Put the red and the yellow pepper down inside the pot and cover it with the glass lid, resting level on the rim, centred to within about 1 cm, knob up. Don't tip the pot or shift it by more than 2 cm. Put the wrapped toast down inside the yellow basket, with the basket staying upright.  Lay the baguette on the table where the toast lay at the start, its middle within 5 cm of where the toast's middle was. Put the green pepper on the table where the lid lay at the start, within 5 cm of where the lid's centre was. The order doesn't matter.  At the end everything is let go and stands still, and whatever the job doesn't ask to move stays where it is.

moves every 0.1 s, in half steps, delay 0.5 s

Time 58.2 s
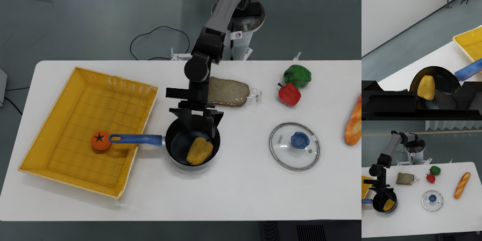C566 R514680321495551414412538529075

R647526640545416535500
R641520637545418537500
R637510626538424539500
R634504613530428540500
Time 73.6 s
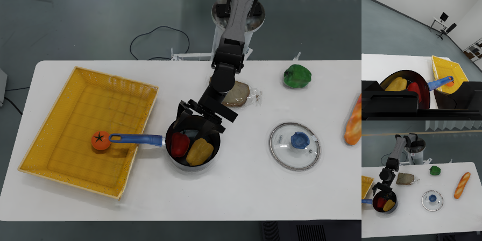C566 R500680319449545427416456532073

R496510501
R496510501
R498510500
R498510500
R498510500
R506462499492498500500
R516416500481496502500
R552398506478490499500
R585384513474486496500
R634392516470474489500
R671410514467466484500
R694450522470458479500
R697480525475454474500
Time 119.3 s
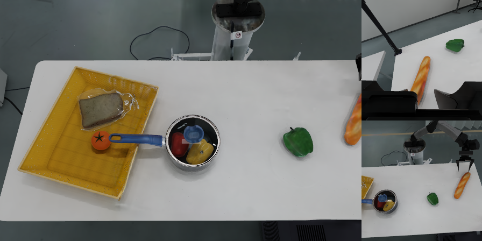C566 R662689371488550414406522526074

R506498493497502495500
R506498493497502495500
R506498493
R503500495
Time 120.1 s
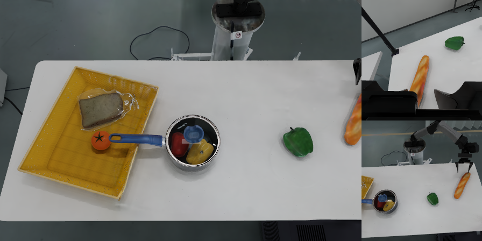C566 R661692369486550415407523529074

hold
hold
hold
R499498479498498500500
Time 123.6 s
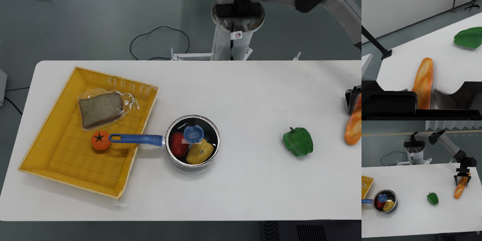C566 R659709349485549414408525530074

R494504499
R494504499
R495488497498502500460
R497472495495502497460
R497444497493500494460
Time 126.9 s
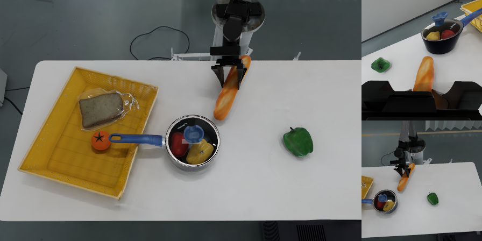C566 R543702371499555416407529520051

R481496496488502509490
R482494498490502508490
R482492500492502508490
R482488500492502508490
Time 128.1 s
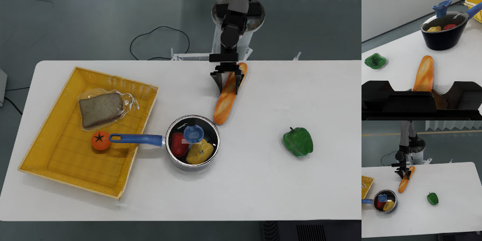C566 R543709370502551414406530516070

R485342540490502508500
R498390543492500506500
R501434533497500505500
R498472518
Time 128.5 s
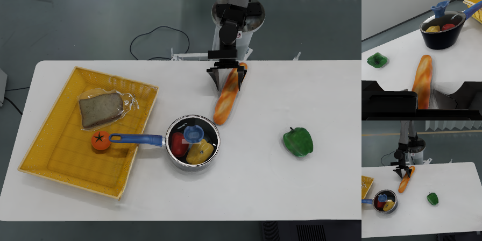C566 R541705373501555416406529518074

R495484513
R492476506497502505500
R491472502494502507500
R490470500492502506500
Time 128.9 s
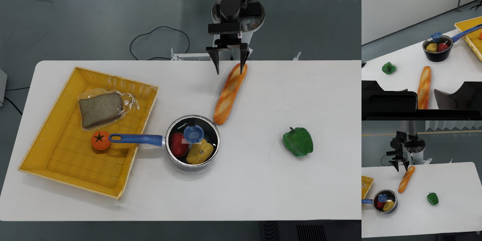C566 R539684376499549413405528517074

R490468500492502506500
R490468498492502506500
R490470498492502506500
R491480496493502505500
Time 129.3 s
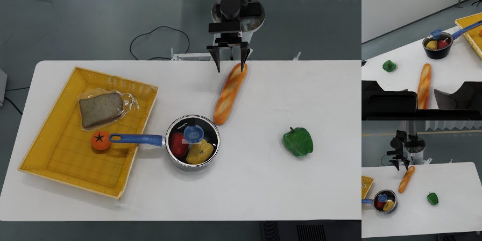C566 R540685378500552415406528518074

R492492498
R496500499
hold
hold
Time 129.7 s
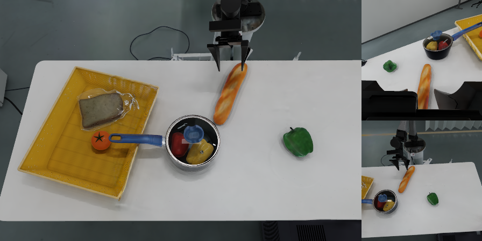C566 R540683378499551414405527517074

hold
hold
hold
hold
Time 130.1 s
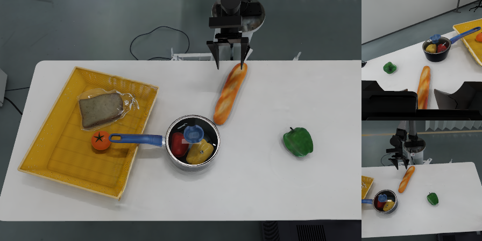C566 R539681378498550413405526518074

R502506500
R502506502
R503506503
R503506503
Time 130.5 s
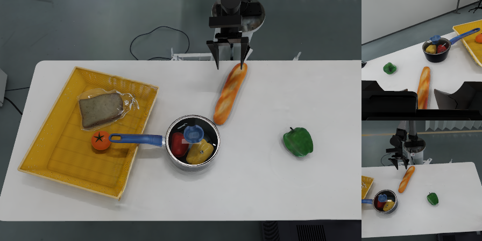C566 R538681378497549413405526517074

R503508503
R502506502
R502504502
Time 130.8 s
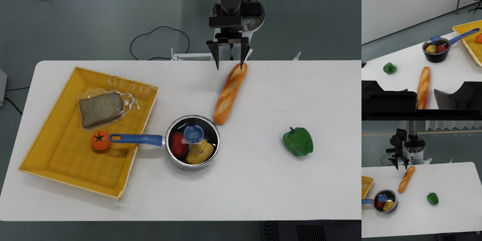C566 R538681378497549413405526517074

done
